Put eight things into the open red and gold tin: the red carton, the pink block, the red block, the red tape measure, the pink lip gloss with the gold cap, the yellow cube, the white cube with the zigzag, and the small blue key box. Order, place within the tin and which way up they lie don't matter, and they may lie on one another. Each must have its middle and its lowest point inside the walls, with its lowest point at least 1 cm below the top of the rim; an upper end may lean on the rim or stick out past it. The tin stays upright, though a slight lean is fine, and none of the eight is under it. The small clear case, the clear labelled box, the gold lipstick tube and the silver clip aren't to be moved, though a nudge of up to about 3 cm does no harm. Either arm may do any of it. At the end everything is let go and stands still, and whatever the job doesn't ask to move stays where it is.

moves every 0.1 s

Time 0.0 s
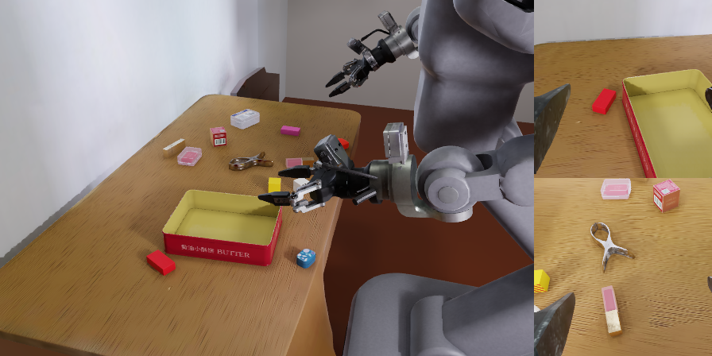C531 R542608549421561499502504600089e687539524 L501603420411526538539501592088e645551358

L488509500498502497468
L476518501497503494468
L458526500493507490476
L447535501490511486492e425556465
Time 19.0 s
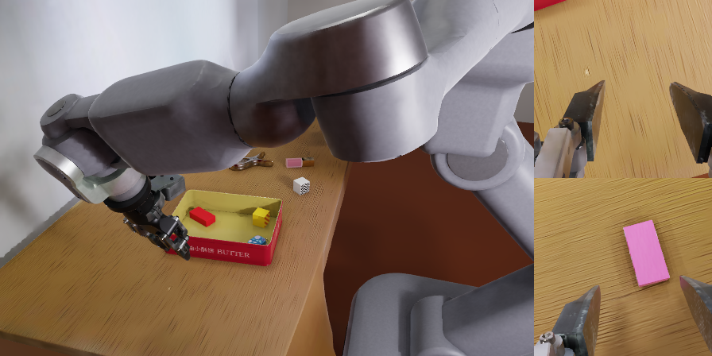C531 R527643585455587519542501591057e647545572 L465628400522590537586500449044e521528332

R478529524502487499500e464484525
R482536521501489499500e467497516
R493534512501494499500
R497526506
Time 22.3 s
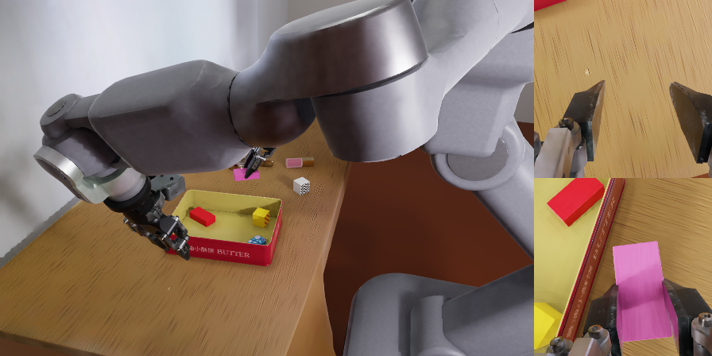C531 R487639485452587489477500597029e580570564 L465628400522590537586500449044e521528332

R477498435500491501490
R481508442500492500490
R484517447500494500490e459503467
R491531470e472498480
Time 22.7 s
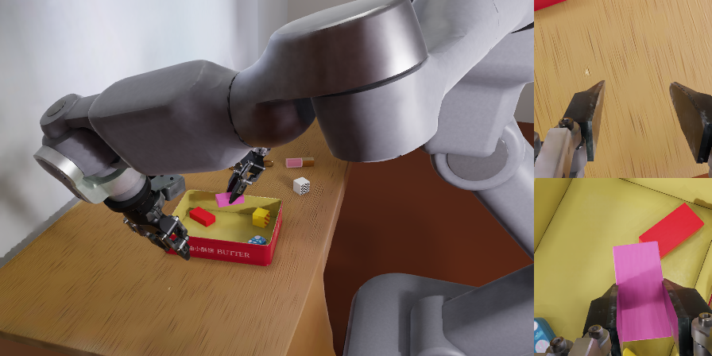C531 R479642462453586483468501595029e563572553 L465628400522590537586500449044e521528332

R497538490
R501536504
R503528503
R501515502e490491501
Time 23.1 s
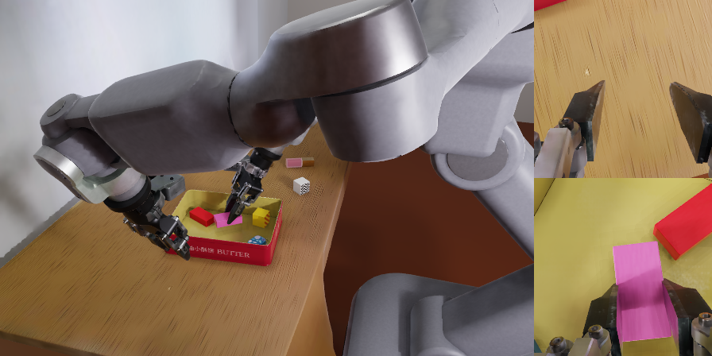C531 R479653460453587484467500594029e561573550 L465628400522590537586500449044e521528332

R501507502e490489503
R499500503
hold
R501501501
hold
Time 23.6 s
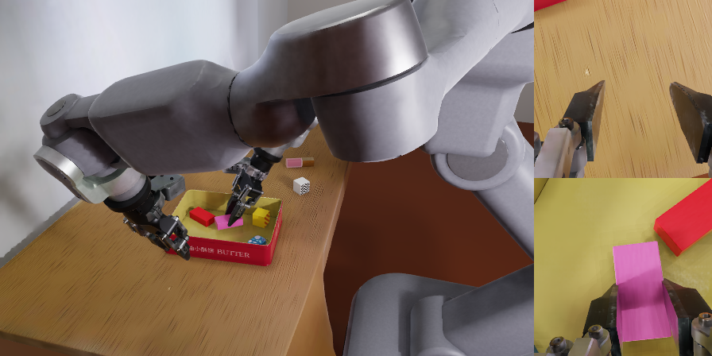C531 R479655460453587484467500595029e559571550 L465628400522590537586500449044e521528332

hold
hold
hold
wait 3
R500500500500500500531
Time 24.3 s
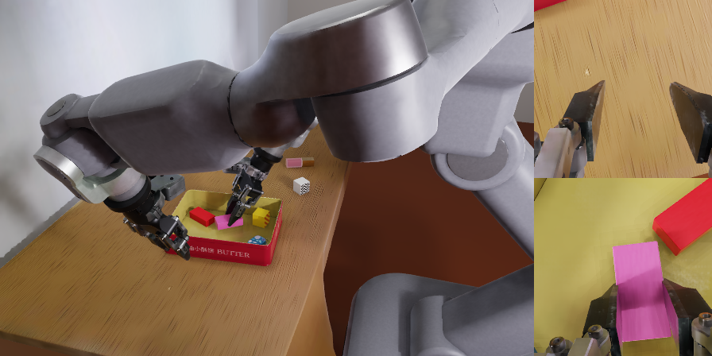C531 R479655461453587484468500595032e558570551 L465628400522590537586500449044e521528332

R500500500500500500531
R500486502500500500525e488482507
R500473505500500500508e485474513
R494456522
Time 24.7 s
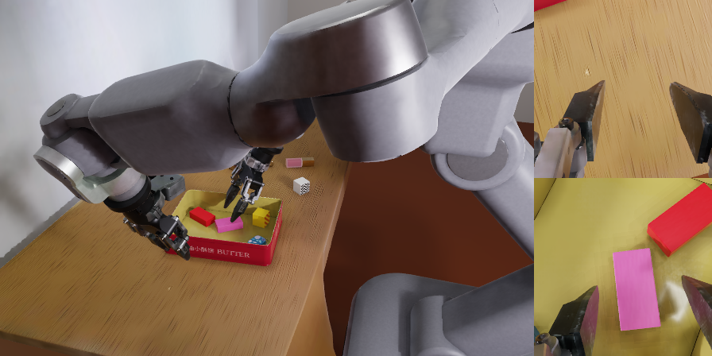C531 R480648463454587484468501595059e557564555 L465628400522590537586500449044e521528332

R495451535500499502500
R493456553500501504500
R494465561499501504500e526457545
R495477569500501503500e532456543
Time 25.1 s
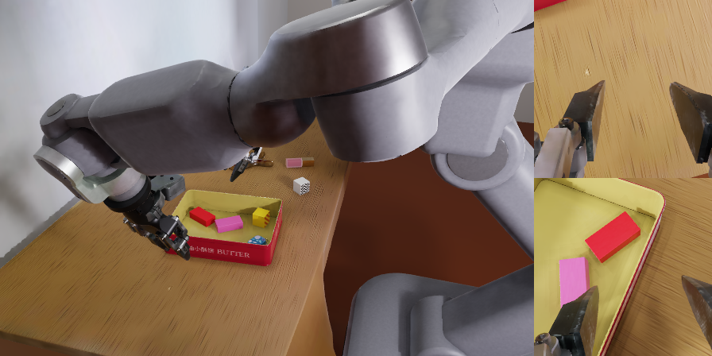C531 R479634479451586482468501595059e563552568 L465628400522590537586500449044e521528332

R493483573500501503500
R496491573500502503500
R496495575500502503500
R497499574500502503500
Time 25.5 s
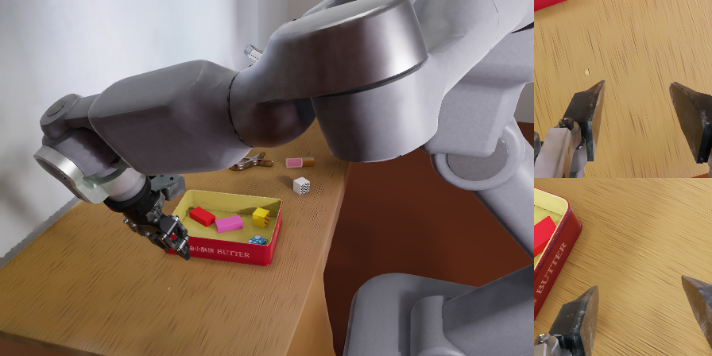C531 R477629510447582481468501595059e581538582 L465628400522590537586500449044e521528332

R495502578501503503500
R496505577500503503500
R496507577500503503500
R497509578500503503500
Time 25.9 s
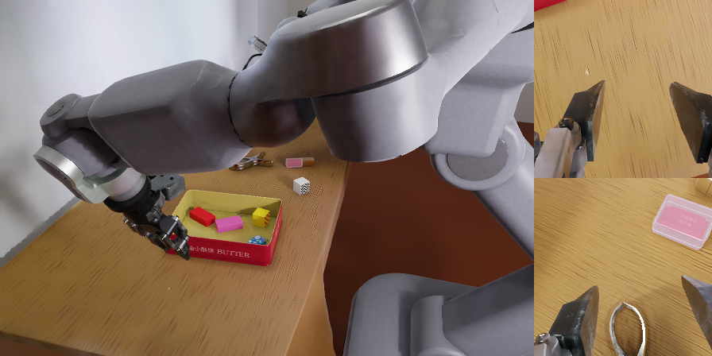C531 R475630538442579481470501595059e593532586 L465628400522590537586500449044e521528332

R497511577500503502500
R497513576501503502500
R496514574
R498514559501502501500
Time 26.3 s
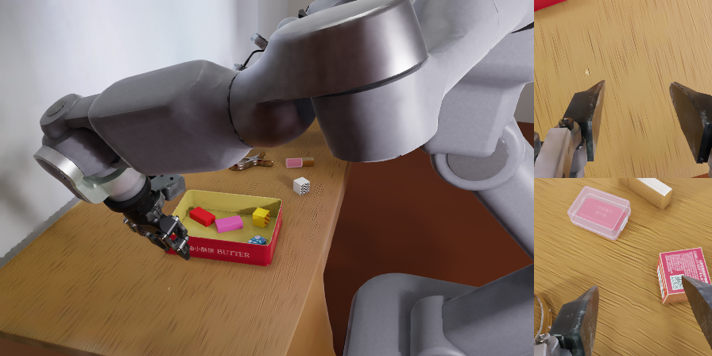C531 R473634565439577482471500596059e598530587 L465628400522590537586500449044e521528332

R499512547e502508499
R501508523e502508499
R499503508
hold
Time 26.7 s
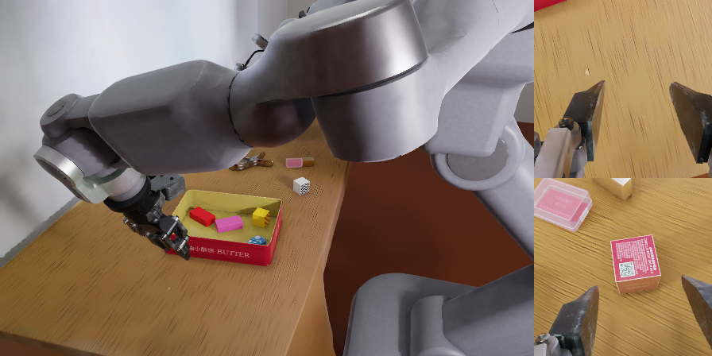C531 R474637574439577483473500596059e598532587 L465628400522590537586500449044e521528332

hold
hold
hold
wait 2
R485509497499498500509
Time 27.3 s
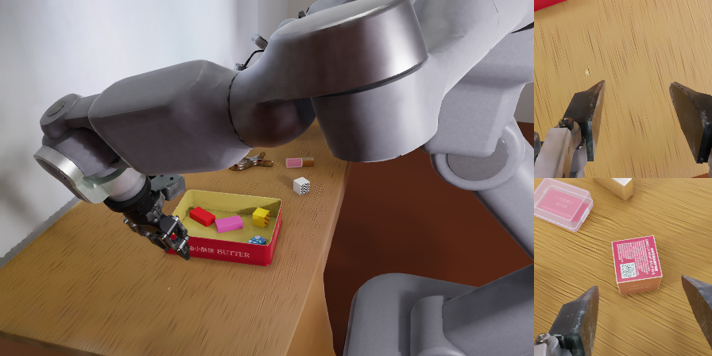C531 R472637574439577482472500596060e596533586 L465628400522590537586500449044e521528332

R470518494499497500509
R468529494500498500507
R475537496501498500500
R489536499
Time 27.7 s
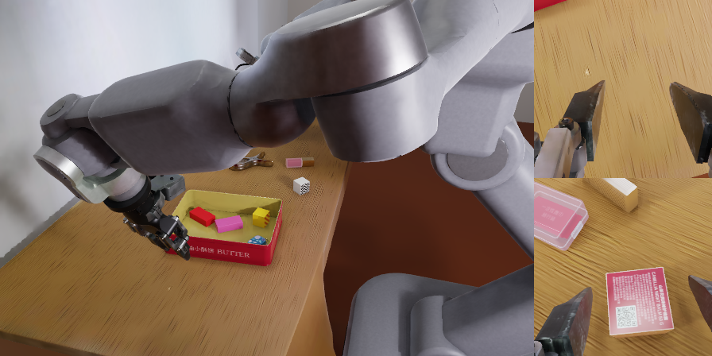C531 R461648571439577480469500595067e585540582 L465628400522590537586500449045e521528332

R498529501
R502516502e499512495
R502507501e502507498
hold
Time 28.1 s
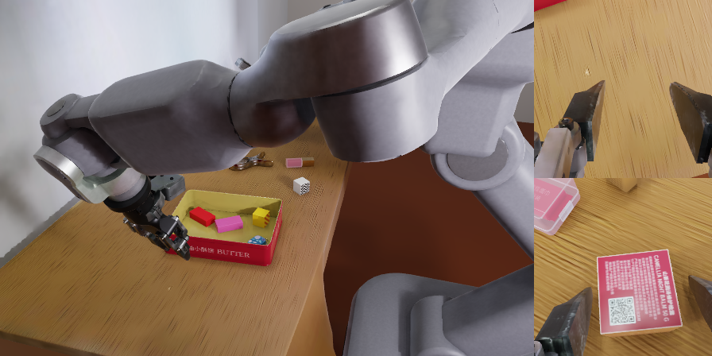C531 R461654572440577480469500595067e582545580 L465628400522590537586500449045e521528332

hold
hold
hold
R500500500500500500464
R500500500500500500464
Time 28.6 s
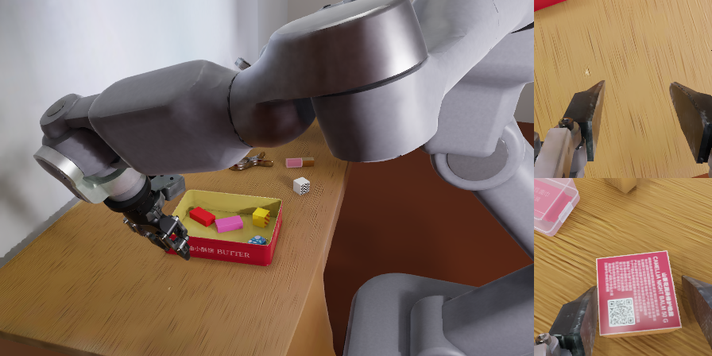C531 R461654572440577480469500595050e582544581 L465628400522590537586500449045e521528332

R500500500500500500474
R500500500500500500491
R500490492500500500494
R500480483500500500495
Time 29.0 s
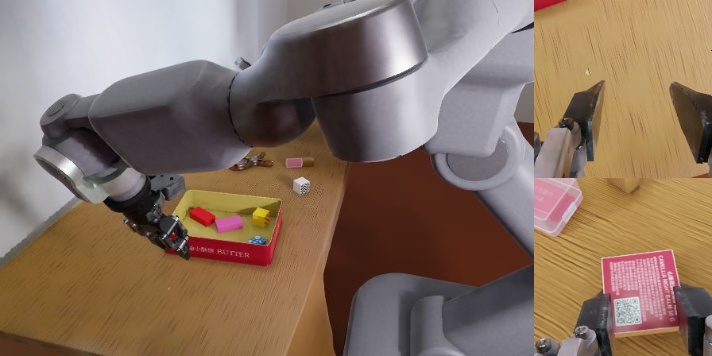C531 R462652570440578481469500595037e583544581 L465628400522590537586500449045e521528332

R498473459499499501495
R497472442499497501505
R498476426499495501500
R497478424499495501500e499509497
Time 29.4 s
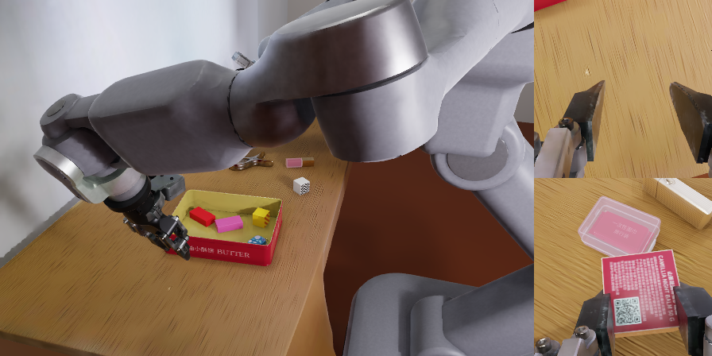C531 R461644549440578480467499594037e584542582 L465628400522590537586500449045e521528332

R499481421499493501500e494514494
R498483418499493501500
R499486420499493500500
R499487419499493500500
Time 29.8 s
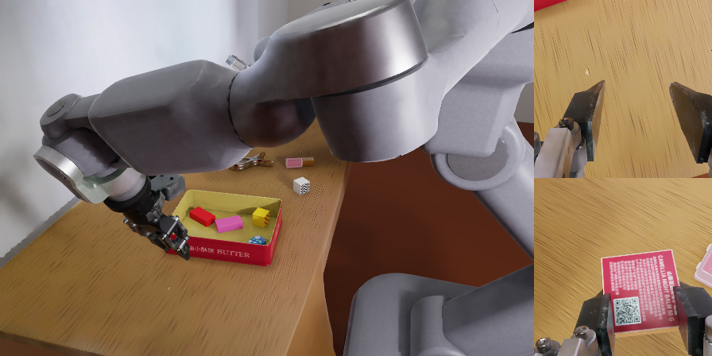C531 R460638519443578475459499591037e579548578 L465628400522590537586500449045e521528332

R499488421499493501500
R499488420499493501500
R500490421499493500500
R499490420499493501500
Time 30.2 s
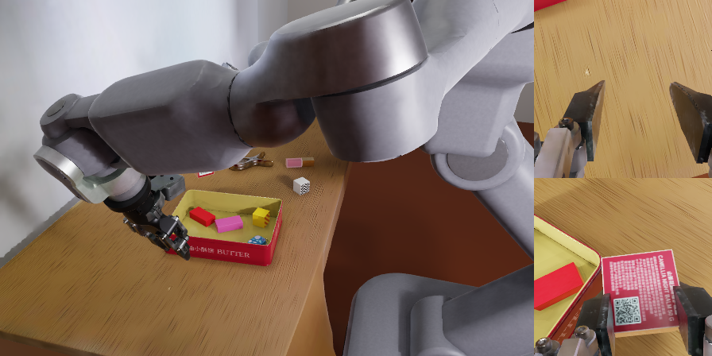C531 R460635489444578470452499588037e568554570 L465628400522590537586500449045e521528332

R499493421499494501500
R500495421499494500500e462510466
R500508428499495500500e463508465
R498519438500495501500
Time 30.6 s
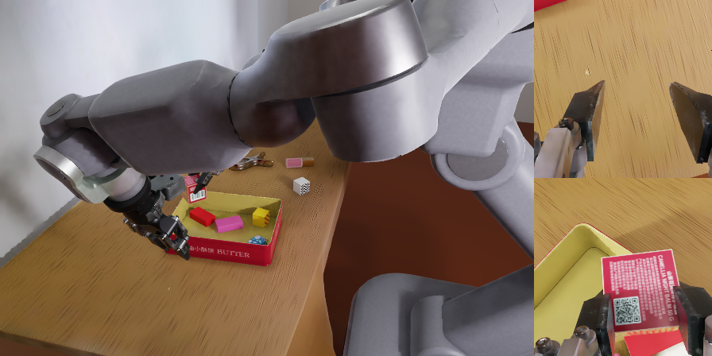C531 R459635459446577465446500584037e555559557 L465628400522590537586500449045e521528332

R502536464501497499500
R501544487
R501541502
R502532502e494500494
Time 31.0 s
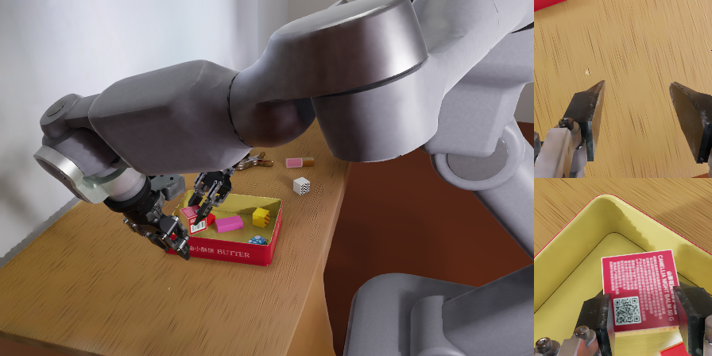C531 R459650452447577464445501583037e551564549 L465628400522590537586500449045e521528332

R501516500e493495497
R500506501
hold
hold
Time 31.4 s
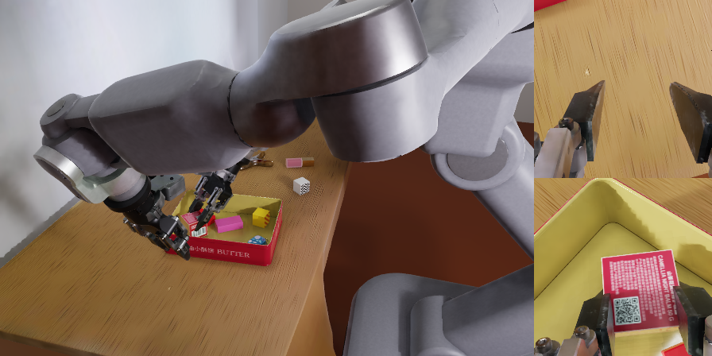C531 R459653453447577465444500583037e549563549 L465628400522590537586500449045e521528332

hold
hold
R500499500500500501520
R500499500500500501520
R504486503500500500515
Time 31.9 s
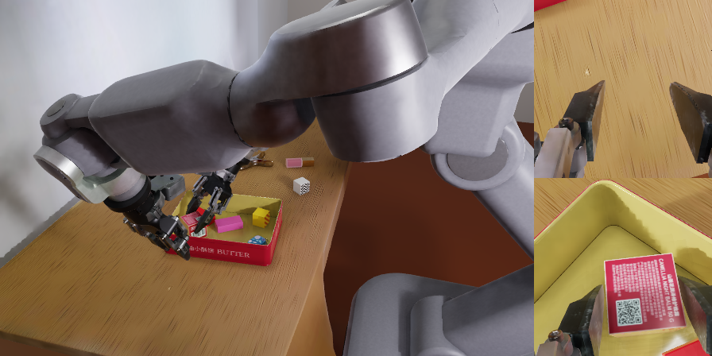C531 R460652453447577465444500583054e550562550 L465628400522590537586500449045e521528332

R507473505500500500505e498481515
R520460517e508473531
R535457528
R551470538500498500500
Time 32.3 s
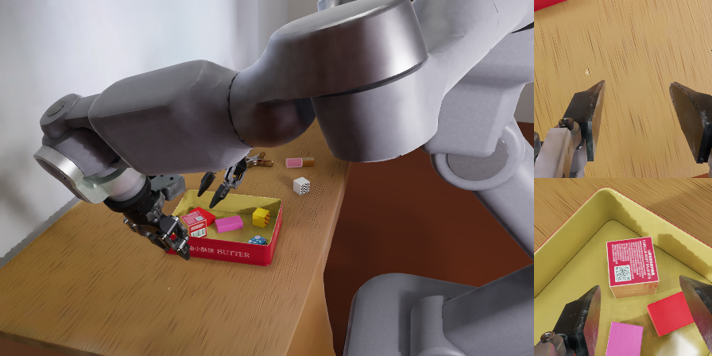C531 R469638460447577464444500583056e556554562 L465628400522590537586500449045e521528332

R556478540
R559488544
R561493542
R563500542500499499500
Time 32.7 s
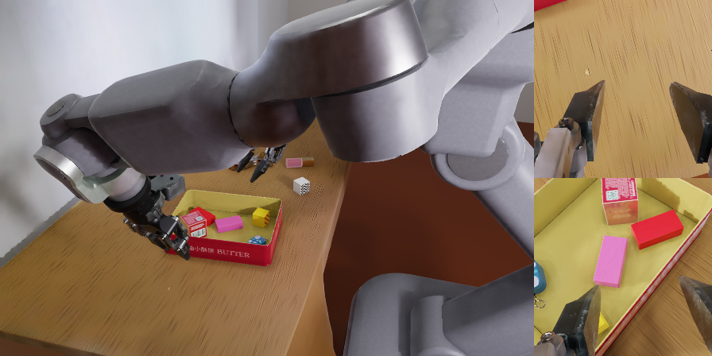C531 R492633477447576463443500582056e577544578 L465628400522590537586500449045e521528332

R563502543
R563506545500499499500
R564508544
R562512544
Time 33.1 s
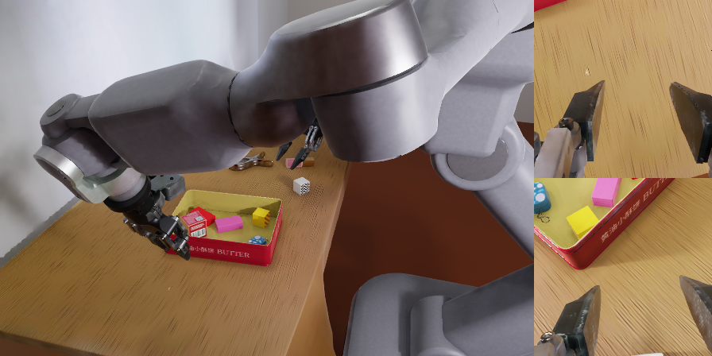C531 R515635494447576462441499581056e602533587 L465628400522590537586500449045e521528332

R560513543
R549513535501500498500
R538512527
R519505513
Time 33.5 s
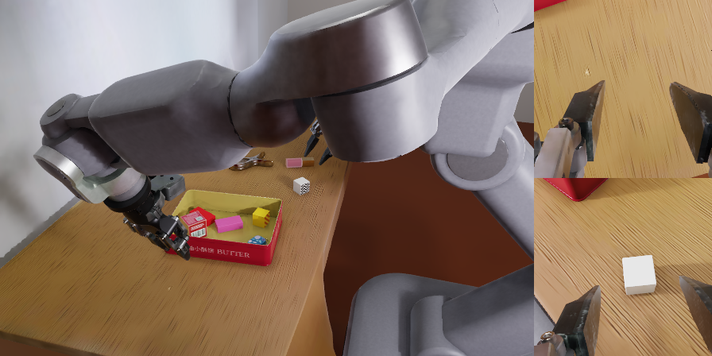C531 R531638505448577462440500580056e618523588 L465628400522590537586500449045e521528332

R508503506
hold
hold
R487509494
R474518487
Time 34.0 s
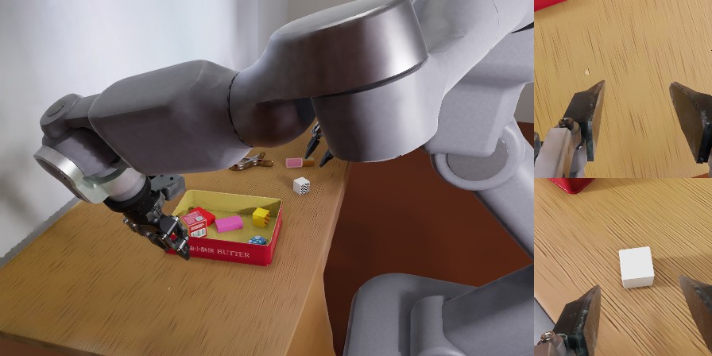C531 R532640506449577463441500581056e617524588 L465628400522590537586500449045e521528332

R472529484
R477536487
R488534493
R496527497
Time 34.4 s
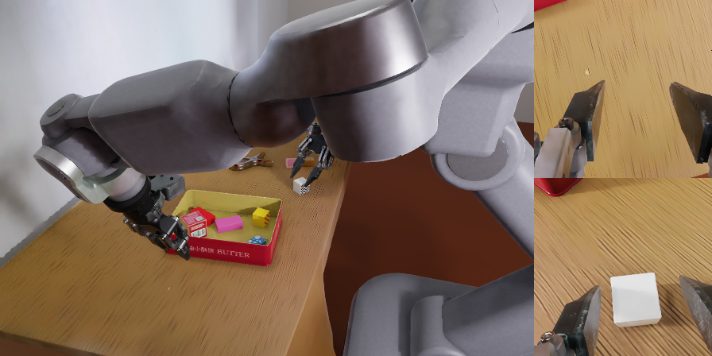C531 R522653501448577462441500581056e603536586 L465628400522590537586500449045e521528332

R501515500e499511497
R501506500e503506499
hold
hold
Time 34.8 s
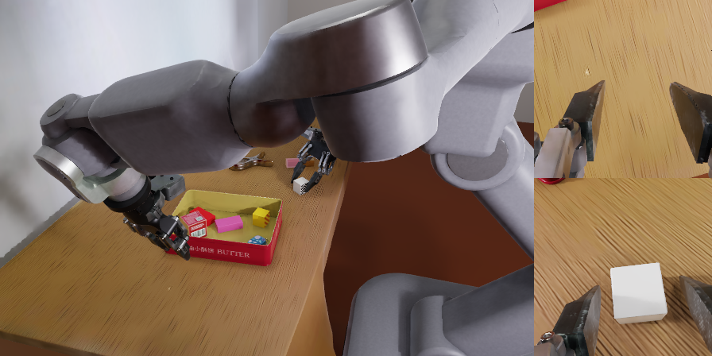C531 R523656501449577462441500581056e603538586 L465628400522590537586500449045e521528332

hold
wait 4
R500500500500500500460
R500501500500500500460
R500501500500500500470
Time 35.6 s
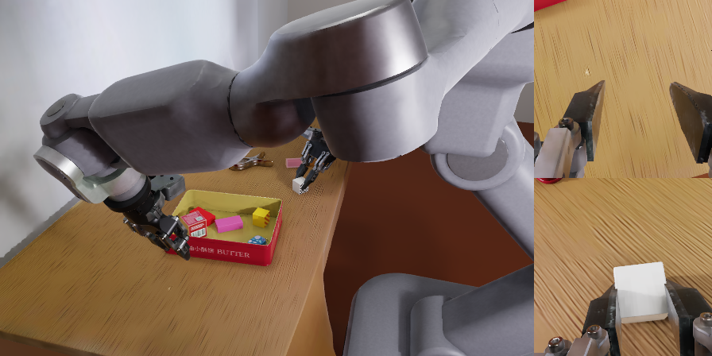C531 R523656501449577463441500581030e603538586 L465628400522590537586500449045e521528332

R500500500500500500487
R498487497500500500487
R496475494500500500487
R483461477499498501490
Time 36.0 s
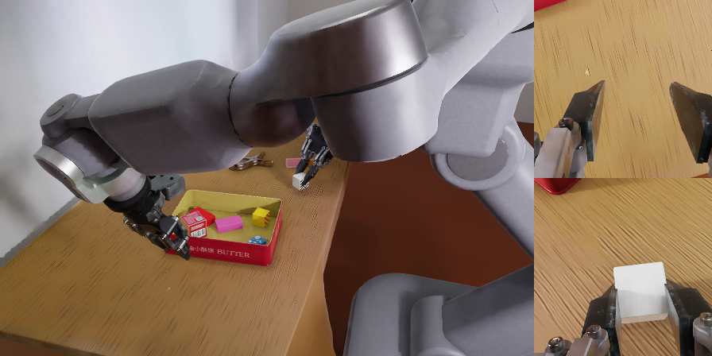C531 R522651500450578463441500581030e602537586 L465628400522590537586500449045e521528332

R473456463499495501490
R462461446499492502490
R457470439499491502490e456529485
R456481435498490502490e448534478
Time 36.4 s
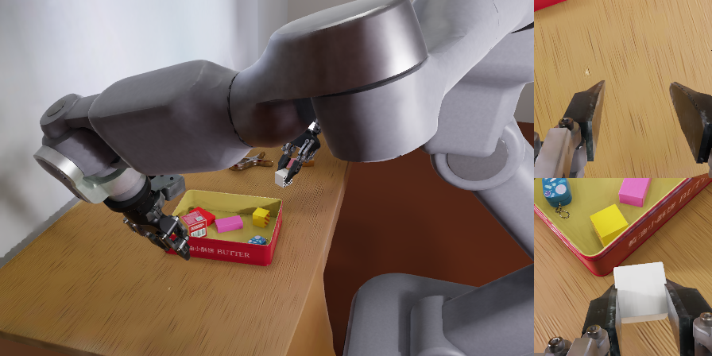C531 R511640483453578459434500575030e591542583 L465628400522590537586500449045e521528332

R455490437498491502490
R459503441499492501490
R460510444500493501490
R473524462500496500490
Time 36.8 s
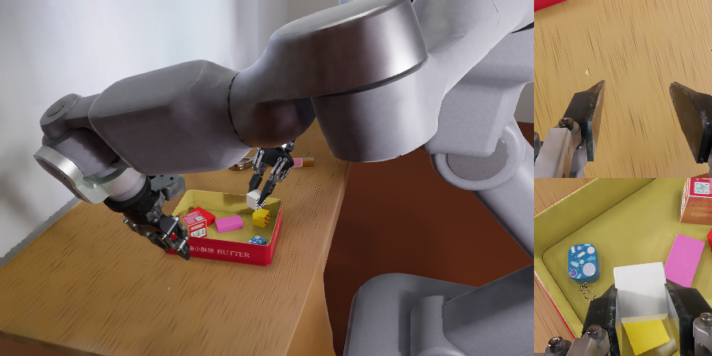C531 R493641458458577452425500566030e568554570 L465628400522590537586500449045e521528332

R483533477
R495535492
R501529496e490504491
R502515499e492498496
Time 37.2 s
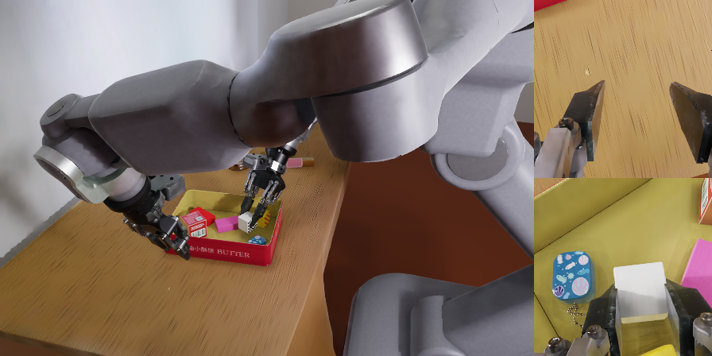C531 R490652454458577452425500566030e563559564 L465628400522590537586500449045e521528332

R501506501
hold
hold
hold
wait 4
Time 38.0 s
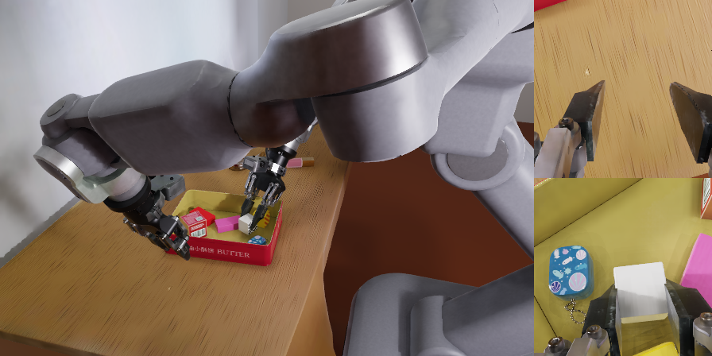C531 R490653454458577452425500566030e562558564 L465628400522590537586500449045e521528332

R500500500500499500531
R500500500500500500531
R503487506500500500525
R509475511500500500508e505481516
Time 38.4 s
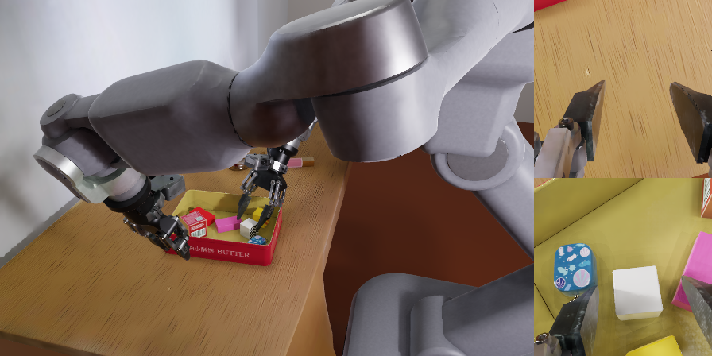C531 R491652454459577452424500566059e562558565 L465628400522590537586500449045e521528332

R519467531e522470531
R530467546
R538475558
R540479559
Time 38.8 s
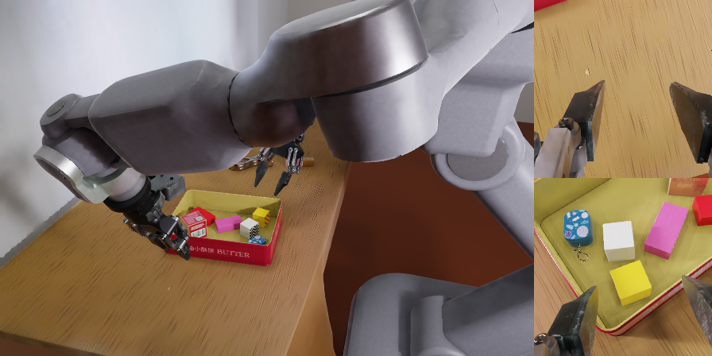C531 R501639470458577452424500565059e576545578 L465628400522590537586500449045e521528332

R542486562
R542488563
R542491564501503499500e577466514
R542493564501506499500e577466506
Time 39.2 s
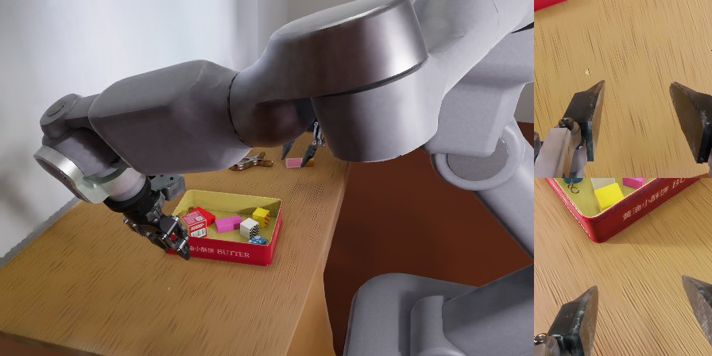C531 R519634497457577452425500567059e607528587 L465628400522590537586500449045e521528332

R542495563500509500500
R543497564500510500500
R546501564501510498500
R546502565501511498500
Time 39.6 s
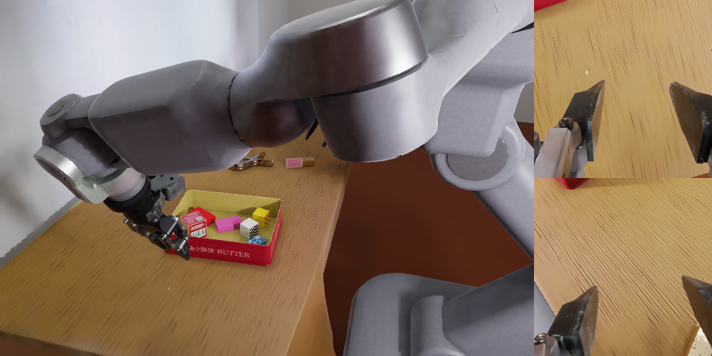C531 R535632522451576458435500576059e631512585 L465628400522590537586500449045e521528332

R544504566501511499500
R545507567501511499500
R546509567501511498500e515467488
R547511567501511498500e506470492
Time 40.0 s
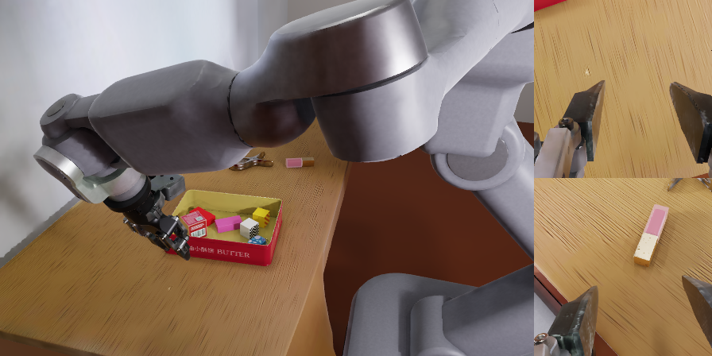C531 R552633546445575465447500585059e642500580 L465628400522590537586500449045e521528332

R546514565502509498500
R545517564502509498500
R537517551501507498500
R530516539501504498500
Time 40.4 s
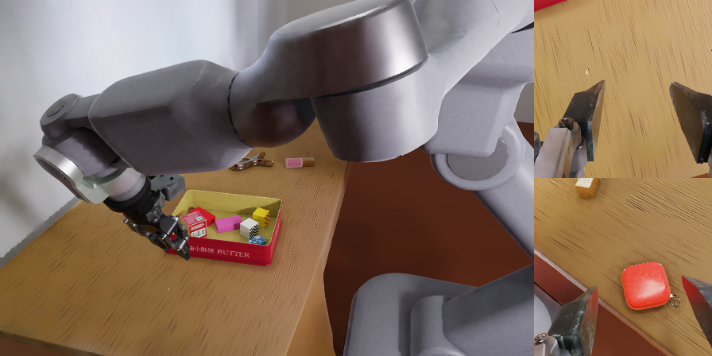C531 R566639568442576472456500590059e642496579 L465628400522590537586500449045e521528332

R516510519
R507505506e494499502
Re495498502
hold
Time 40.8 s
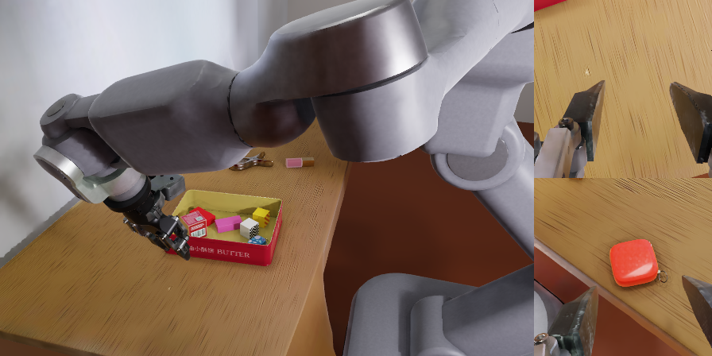C531 R569641571442577473457500590059e640496580 L465628400522590537586500449045e521528332

hold
hold
hold
hold
R486509494500496500513
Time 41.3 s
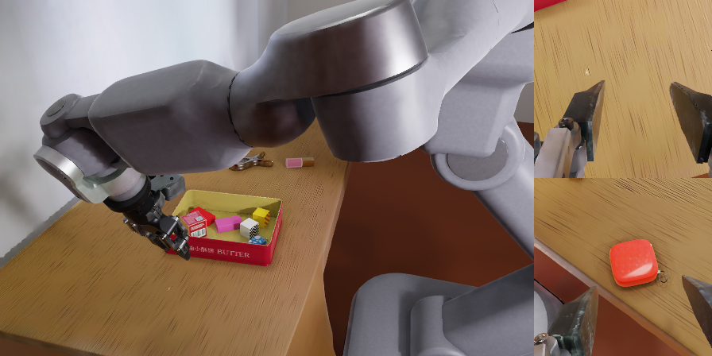C531 R569641571443577472456500590061e639498580 L465628400522590537586500449045e521528332

R472518488500493500513
R469528487500492500509
R475534490500493500500
R487532496500497500500
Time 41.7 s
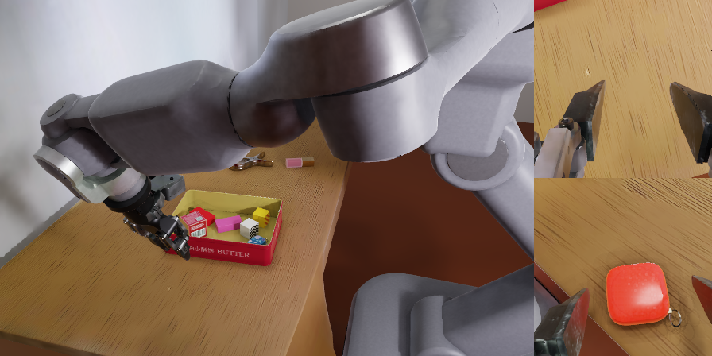C531 R558652567445577467448500585071e633508584 L465628400522590537586500449045e521528332

R495526499
R503516500
R504506499
R502501500
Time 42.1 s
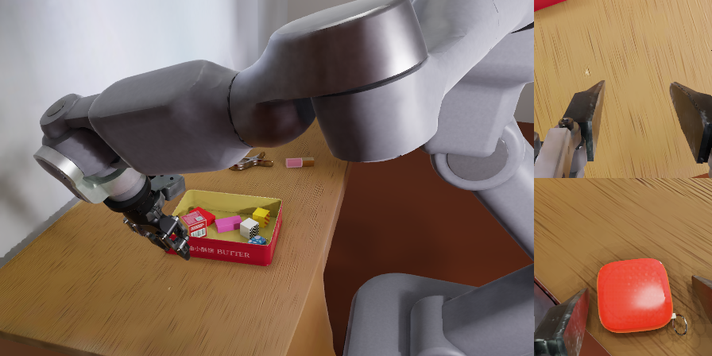C531 R557657566445577467448500585071e629513586 L465628400522590537586500449045e521528332

R502501500
R502501500
R502501500
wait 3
R500500501500500500461
